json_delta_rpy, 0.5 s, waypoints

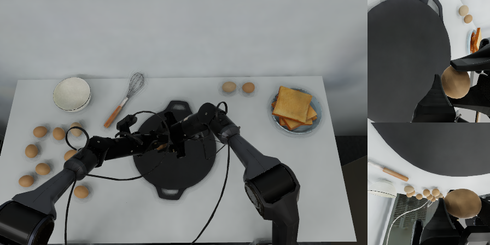R 341 36 114, -11 72 -68, -95 -27 -13, 50. L 341 37 119, 30 -70 -65, 7 -66 75, 59. Camera 67 -48 985, 36 1 -93, -2 -100 -1

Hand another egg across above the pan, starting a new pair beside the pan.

{"right": {"position": {"x": 17.2, "y": -29.6, "z": -7.1}, "rotation": {"roll": -1.8, "pitch": -3.5, "yaw": 0.5}, "grip": 0.45}, "left": {"position": {"x": -7.7, "y": 39.5, "z": 22.7}, "rotation": {"roll": 0.7, "pitch": 0.2, "yaw": 1.4}}}
